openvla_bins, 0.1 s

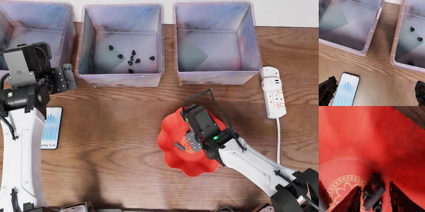R 132 84 891, -7 -7 100, 85 -52 2, 31. L -302 -86 738, -14 -31 94, 98 -19 8, 89. Camera 914, 1 -35 -94

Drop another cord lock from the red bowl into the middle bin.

128 128 128 128 128 128 91 128 128 128 128 128 128 255
